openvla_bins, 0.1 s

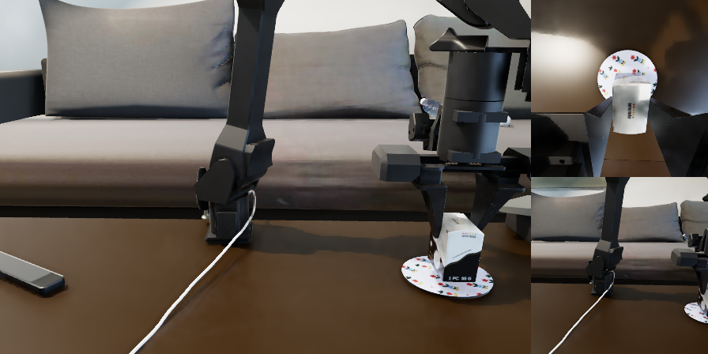R 212 57 497, -1 96 29, 100 3 -4, 35. Camera 259, -1 -96 -27

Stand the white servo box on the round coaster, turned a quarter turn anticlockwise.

128 128 128 128 127 128 98
